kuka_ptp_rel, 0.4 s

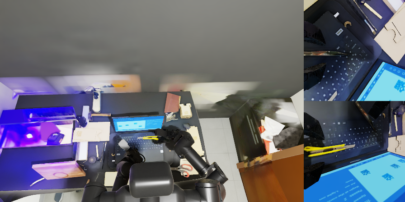R joints -15 -26 39 -95 15 30 50, 411 -36 95, 18 58 -79, 98 -18 10, 53. L joints 17 2 -18 -114 59 27 80, 309 155 89, 31 28 -91, 70 -72 1, 42. Camera 57 -10 1467, 43 -1 -90, -3 -100 0

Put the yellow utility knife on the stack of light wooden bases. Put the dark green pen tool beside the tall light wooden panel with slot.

R: PTP_REL {A1 -5.02, A2 3.29, A3 4.43, A4 6.71, A5 1.62, A6 -3.02, A7 1.95}
R: GRIP(52.3)
L: PTP_REL {A1 -1.33, A2 3.62, A3 -2.95, A4 0.56, A5 3.14, A6 -3.76, A7 1.72}
L: GRIP(41.5)
